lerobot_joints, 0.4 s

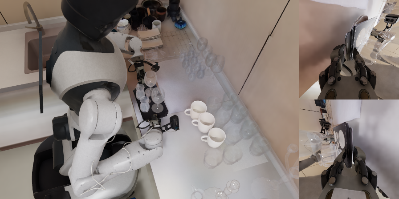R joints -112 -67 87 -121 -12 5 60, 251 -73 50, 29 83 -47, 2 -50 -87, 22. L joints 97 -44 -78 -108 -11 5 -65, 248 157 47, 1 -82 -57, 8 -57 82, 22. Camera 54 -662 1083, 16 56 -81, 96 -27 0
{"right_j1.pos": -111.8, "right_j2.pos": -66.6, "right_j3.pos": 87.2, "right_j4.pos": -121.1, "right_j5.pos": -12.2, "right_j6.pos": 4.8, "right_j7.pos": 59.8, "right_grip.pos": 18, "left_j1.pos": 97.3, "left_j2.pos": -43.5, "left_j3.pos": -78.4, "left_j4.pos": -107.7, "left_j5.pos": -10.8, "left_j6.pos": 4.5, "left_j7.pos": -65.5, "left_grip.pos": 18}

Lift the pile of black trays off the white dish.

{"right_j1.pos": -111.8, "right_j2.pos": -66.4, "right_j3.pos": 87.4, "right_j4.pos": -122.0, "right_j5.pos": -11.7, "right_j6.pos": 5.0, "right_j7.pos": 60.2, "right_grip.pos": 0, "left_j1.pos": 97.3, "left_j2.pos": -43.4, "left_j3.pos": -78.8, "left_j4.pos": -108.5, "left_j5.pos": -11.4, "left_j6.pos": 4.9, "left_j7.pos": -65.8, "left_grip.pos": 0}
